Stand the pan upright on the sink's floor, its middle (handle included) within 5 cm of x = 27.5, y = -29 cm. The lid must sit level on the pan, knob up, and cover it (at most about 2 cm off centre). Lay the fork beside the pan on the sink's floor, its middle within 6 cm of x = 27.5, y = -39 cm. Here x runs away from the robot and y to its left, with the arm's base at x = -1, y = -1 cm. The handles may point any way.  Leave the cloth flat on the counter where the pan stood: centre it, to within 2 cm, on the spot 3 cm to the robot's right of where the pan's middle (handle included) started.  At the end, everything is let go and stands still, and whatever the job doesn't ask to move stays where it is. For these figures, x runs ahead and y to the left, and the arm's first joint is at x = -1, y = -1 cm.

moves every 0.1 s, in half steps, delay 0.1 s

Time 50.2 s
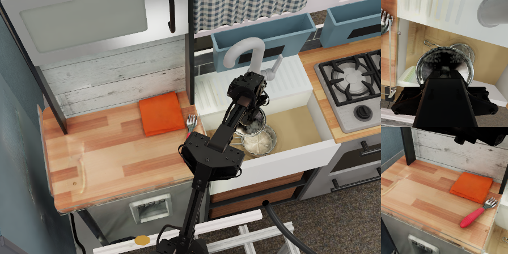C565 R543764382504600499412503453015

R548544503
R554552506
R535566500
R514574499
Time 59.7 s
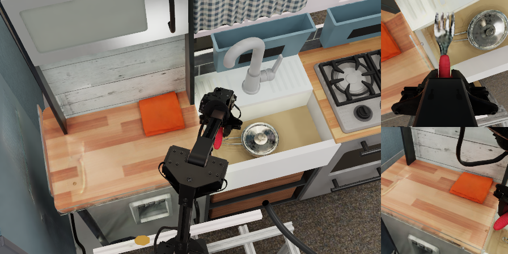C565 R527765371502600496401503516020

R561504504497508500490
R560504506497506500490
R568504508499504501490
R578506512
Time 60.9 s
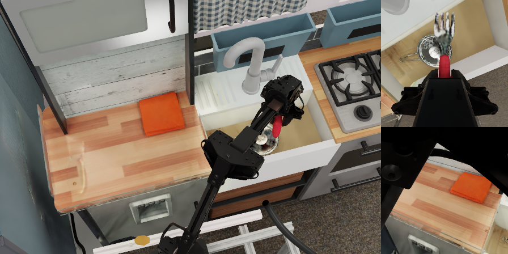C565 R562765379502600496403503523020

R558514501499506501490
R542538498499506501490
R533560500
R535574500499504501490
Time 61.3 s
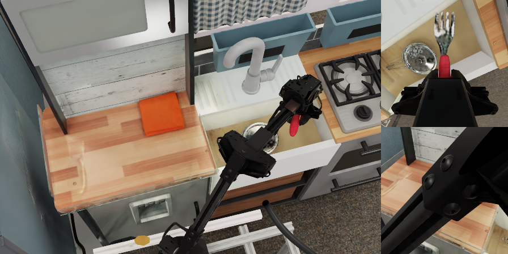C565 R571771380501600495403502526020

R525548499
R514550497
R508566497
R506566497
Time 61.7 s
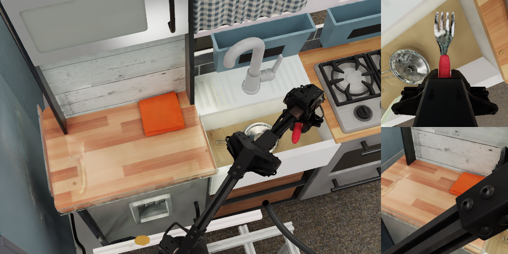C565 R575781381502600496404503528020

R503560494
R501550493
R504544496
R503540494
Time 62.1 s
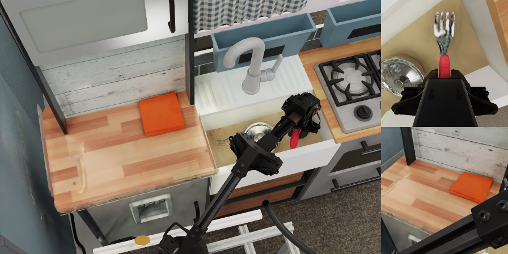C565 R575790381502600496404503528020

R503534494
R504526496
R504520496
R504520496
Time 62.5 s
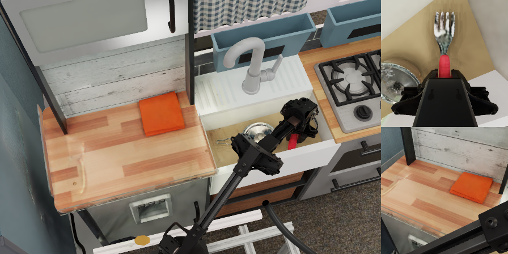C565 R574795380501600495404502528020

R504520496
R504518498
R504520496
R503514497500500500514
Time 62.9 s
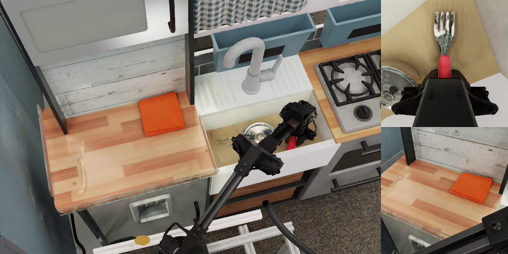C565 R574799380501600494404502528020

R503508497500500500514
R506504497500500500510
R506504497
R504504498
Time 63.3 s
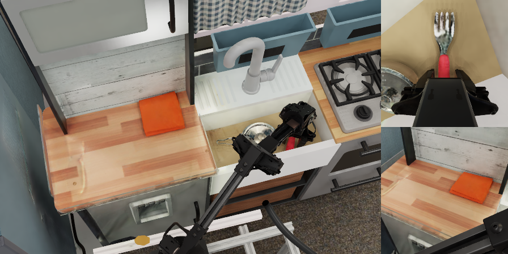C565 R574799379501600494404502528031

R504504498
R504504498
R504504498
R504504498
R503504497
R503504497
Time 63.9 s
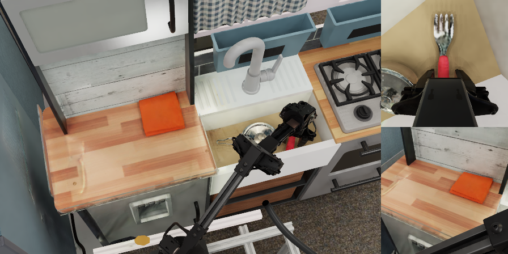C565 R574799380501600495404502528031

R503506497
R503506497
R503504497
R501506496
R503504497
R503504497
R503504497
R503504497
R504504496
R501506496
R501478496
R504450496
R487420494500494500500
R474398490503488500500
R460392488501484501500
R453396487500484500500
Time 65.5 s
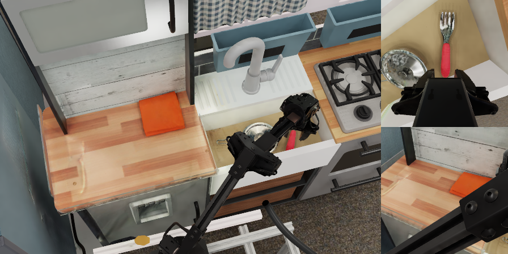C565 R572781377501600495403502524031

R430412491501482499500
R412428493501482499500
R411454497500484500500
R419476502501488501500
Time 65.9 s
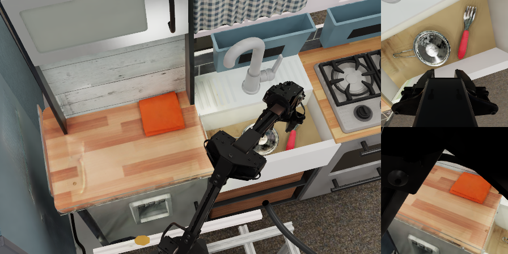C565 R556766376502600495401502512031

R422490499500488500500
R453494501500494500500
R452496502501494501500
R439500499500494500500
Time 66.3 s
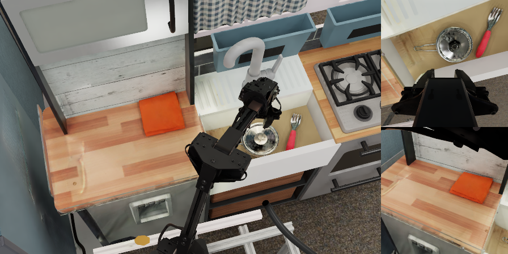C565 R545765376501600494400502506031

R426500498500492500500
R449498505503492500500
R452498502501494499500
R439500499500494500500
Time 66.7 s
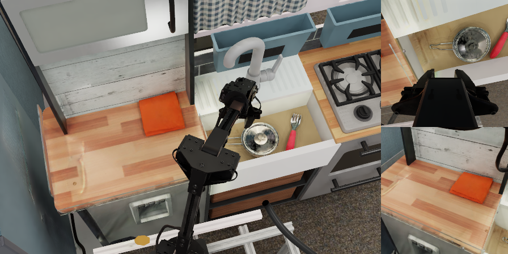C565 R534765376502600494400502503031

R428500499501492501500
R449498502503492500500
R449500502500492500500
R436500502500494500500
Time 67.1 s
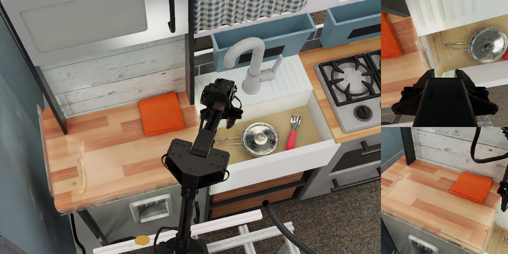C565 R523765376502600494400502499031

R425500502500492500500
R449500502501492499500
R451502507503492500500
R438502509501494501500
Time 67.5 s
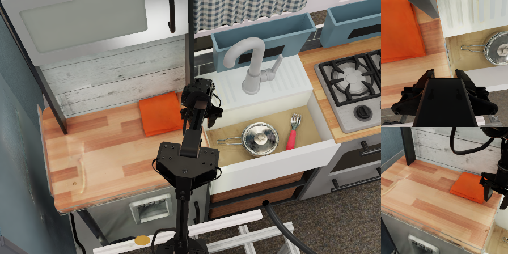C565 R511765377502600495400502495031

R427502509500490500500
R448502507500492500500
R451502512500492500500
R439504517500494500500
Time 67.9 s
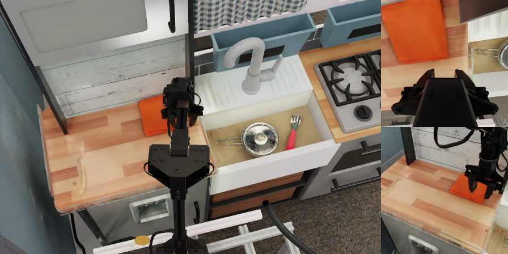C565 R500765378502600495400502491031

R429506522500492500500
R450508511497492500500
R455510511497494500500
R450510517497494500500
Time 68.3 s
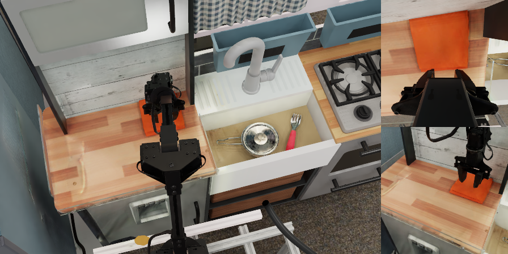C565 R489765382502600497401502487031

R447510517497494500500
R451510512497494500500
R469508507
R478510507499498499505
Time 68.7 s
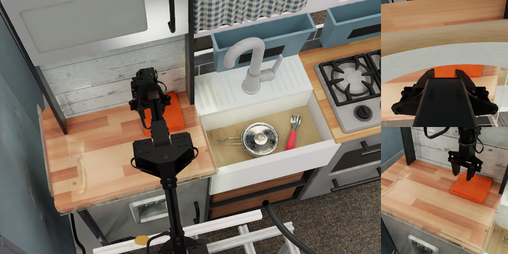C565 R481766385502600497401502483031

R482514505497498500505
R483516504
R486514503
R486512503499498499500
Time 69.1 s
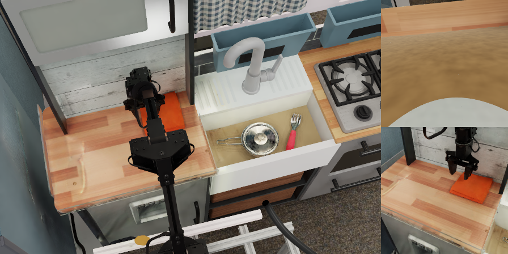C565 R478768386503600496402502482036

R486512503
R486512503
R489510503500498500500
R494506503
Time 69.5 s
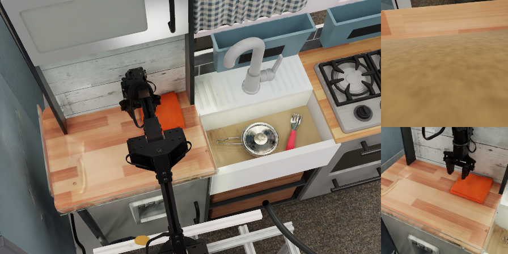C565 R475770386503600495402502481036

R497504503
R499504501
R501504501
R499504501
R499504501
R500504500
hold
R501504501
R501504501
R500504500
R500504500
R499504501
R499522501500496500500
R499540501500492500500
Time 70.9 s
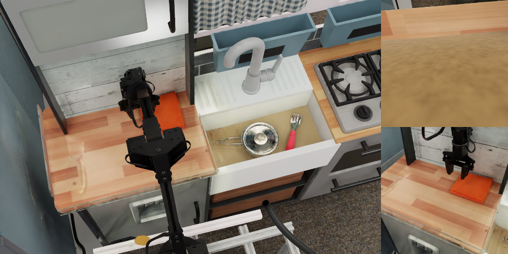C565 R475770387503600496402502481036

R500534500497494500500
R500530497
R499532499
R500524497
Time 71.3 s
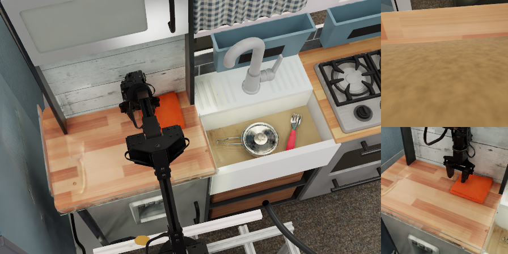C565 R475775388503600497402502480036

R501514496499496499464
R500510497499496499464
R500510497497498500479
R500510497497498500492
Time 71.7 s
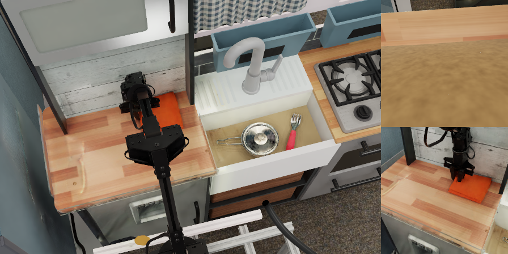C565 R475776388503600498402502480009

R501512496497498500492
R501512496497498500492
R501488496
R501466496
R501474499
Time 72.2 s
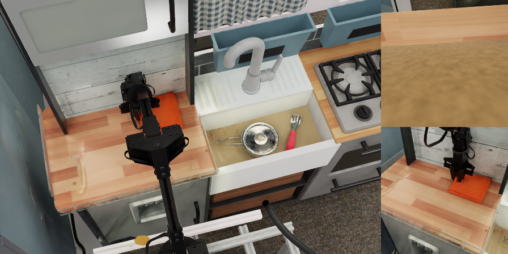C565 R475775387503600495402502480009

R499488501
hold
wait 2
R494500473
R488500451
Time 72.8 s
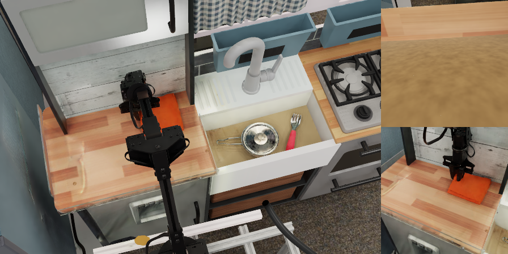C565 R475773386503600495402502479009

R483496436
R480498430
R486496450
R485498448
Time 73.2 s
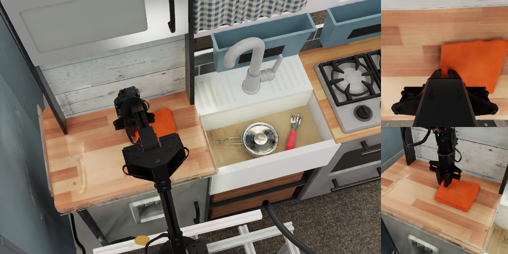C565 R472773373504600494403502476009

R485500443
R486498447
R487498458
R488500462
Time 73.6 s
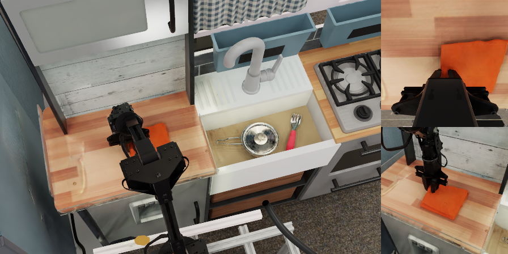C565 R469773363504600494403502477009

R490500467
R492498473
R495498479
R497500486
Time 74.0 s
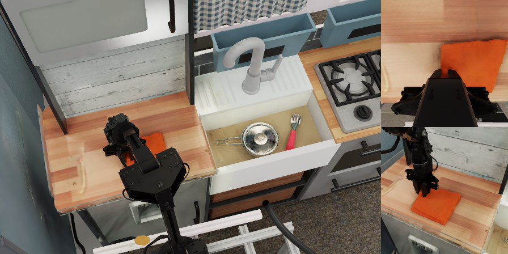C565 R468772357504600494403502476009

R497506489
R497510492
R497512489
R498512490
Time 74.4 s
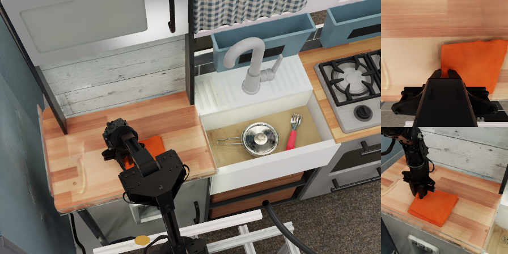C565 R467774356504600495403502476009

R498512490
R498506496500502500514
R499504499500502500514
R500502500500502500510
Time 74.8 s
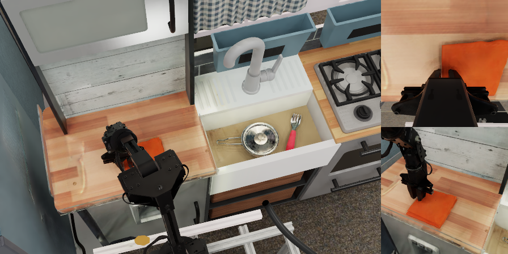C565 R467774354504600495403502476020

hold
hold
hold
hold
hold
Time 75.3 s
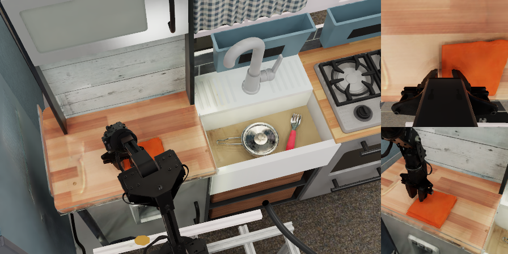C565 R467774354504600495403502477021

hold
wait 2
R500482500
R499462499
R486438498500500500513
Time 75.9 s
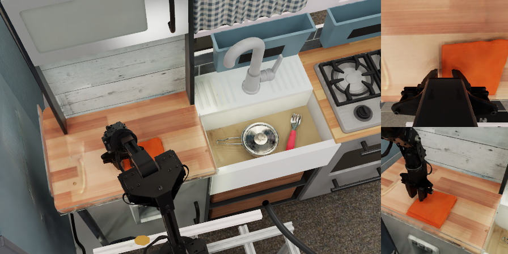C565 R467773354504600494403503477021

R473422497501500501513
R466430499504498501513
R469446496504498501507
R483472498
